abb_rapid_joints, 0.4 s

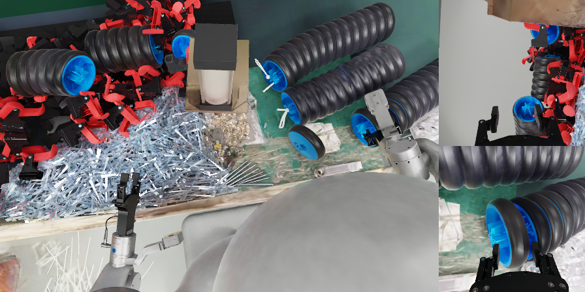R joints -42 63 4 -126 61 47 -43, 310 -422 129, 51 -33 -79, 13 -88 46, 47. L joints 47 39 12 -97 60 -4 62, 269 272 204, 94 -25 24, 20 -19 -96, 53. Camera 115 74 944, 26 -4 -96, -17 -99 0
T_ROB_R: MoveAbsJ [-41.7,62.5,4.4,-125.6,60.7,47.2,-42.6], vmax, fine, tool0;
T_ROB_R: g_MoveTo 47.2;
T_ROB_L: MoveAbsJ [47.5,38.6,11.9,-97.0,60.2,-3.9,61.7], vmax, fine, tool0;
T_ROB_L: g_MoveTo 52.6;

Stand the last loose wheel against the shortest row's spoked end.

T_ROB_R: MoveAbsJ [-39.8,61.9,3.6,-124.3,59.9,47.5,-44.2], vmax, fine, tool0;
T_ROB_R: g_MoveTo 48.1;
T_ROB_L: g_MoveTo 53.4;
